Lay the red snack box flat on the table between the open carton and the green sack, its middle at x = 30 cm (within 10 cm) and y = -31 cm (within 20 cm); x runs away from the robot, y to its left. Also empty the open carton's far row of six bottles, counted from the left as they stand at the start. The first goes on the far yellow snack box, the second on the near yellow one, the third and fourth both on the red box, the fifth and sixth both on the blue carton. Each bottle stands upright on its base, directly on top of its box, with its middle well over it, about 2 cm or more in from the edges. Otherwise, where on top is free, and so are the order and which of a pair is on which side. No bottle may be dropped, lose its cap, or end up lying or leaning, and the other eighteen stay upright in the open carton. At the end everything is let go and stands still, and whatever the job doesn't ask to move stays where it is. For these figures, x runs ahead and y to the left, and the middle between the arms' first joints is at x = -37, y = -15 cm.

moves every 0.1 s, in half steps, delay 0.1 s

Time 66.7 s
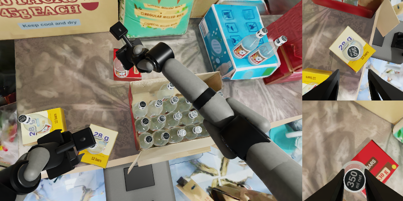C571 R496656337454578543568499573027e565588252 L471640248538591517541500409040e436543170

R487474508503498505490
R481472507505498505490
R481472507505498505490
R481472507505498505490
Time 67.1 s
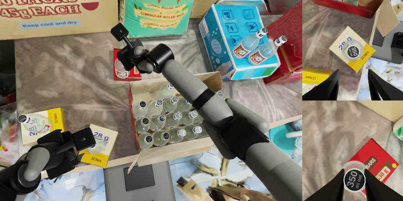C571 R496657337454578543568500573027e564588252 L471640248538591517541500409040e436543170

R485476508503498505490
R491482507
R495490503
hold
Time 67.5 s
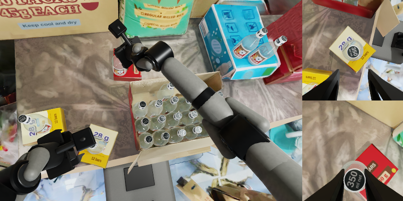C571 R494653338452576544568500574027e564588252 L471640248538591517541500409040e436543170

hold
hold
R502514500
R502526500
R502528498
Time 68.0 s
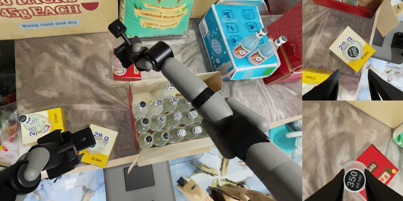C571 R494654338452576544567499574027e563588252 L471640248538591517541500409040e436543170

R499526496
R494512497
R494504497
R497504495
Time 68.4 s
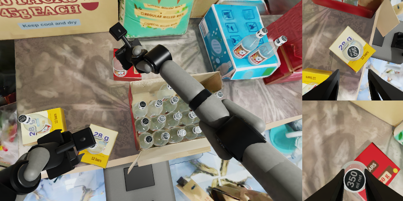C571 R494657338452576544568500574027e562588251 L471640248538591517541500409040e436543170

R498504498
R498504498500500500514
R498504498500500500514
R498504498500500500512
R507510497
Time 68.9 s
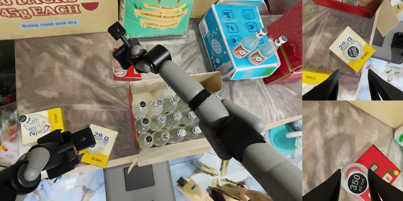C571 R493656338451575544567500574038e562588251 L471640248538591517541500409040e436543170

R511512498
R511512498
R508508499
R513484494
R518462487
R537452482500498498500
